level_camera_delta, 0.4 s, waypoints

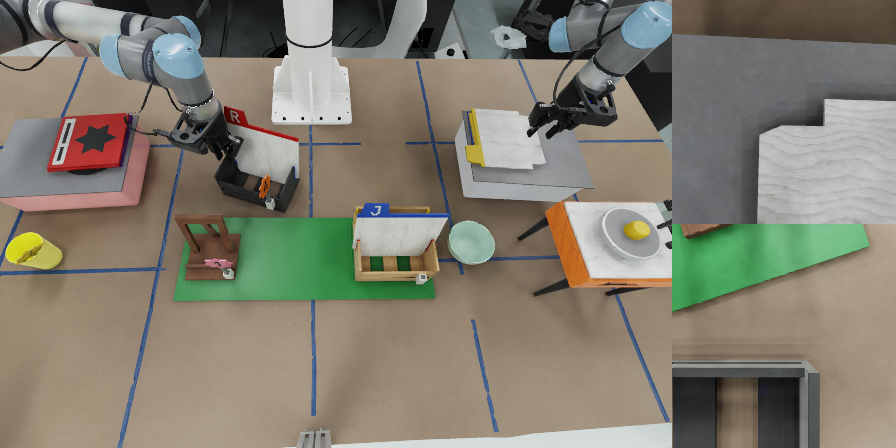R -272 700 521, 0 100 -1, -95 0 30, 32. L 585 650 586, -6 100 0, -100 -6 5, 53. Camera 801, 4 91 42, 100 -4 0

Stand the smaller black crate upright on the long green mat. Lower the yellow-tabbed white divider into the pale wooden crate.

R499514501501500500468 L500519500500500499499
